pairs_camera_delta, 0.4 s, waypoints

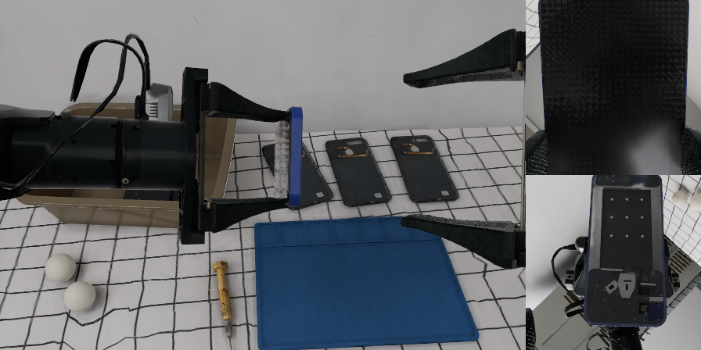R 117 -17 318, -83 -3 56, 0 100 4, 94. L 9 -14 392, 96 2 28, 2 -100 0, 69. Camera 554, -2 -69 -72

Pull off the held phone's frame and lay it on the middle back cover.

R: position x=+0 y=-1 z=+0 rotation rx=+0.0 ry=+0.0 rz=+0.0 grip=-1 | L: position x=+4 y=-3 z=-12 rotation rx=+0.6 ry=+1.5 rz=+0.0 grip=-41
